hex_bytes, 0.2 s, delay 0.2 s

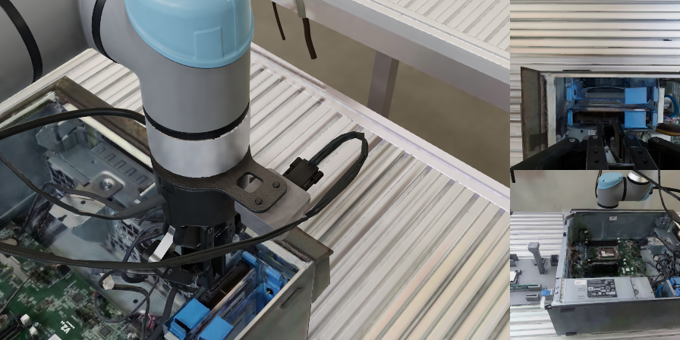R -44 536 362, -1 100 2, -64 1 -77, 13. Camera 729, 0 74 67, 100 0 0

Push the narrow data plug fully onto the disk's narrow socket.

7FE800808800800800FFB
